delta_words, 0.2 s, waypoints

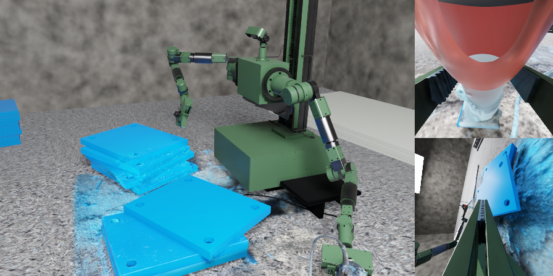R -125 597 1829, 3 37 -93, -38 86 33, 0. L 426 823 883, -26 29 -92, -96 -1 27, 64. Camera 965, 0 34 94, 100 0 0

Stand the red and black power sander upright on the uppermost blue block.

R right 0 L left 1 up 14 away 1 tipnear 1 close 41
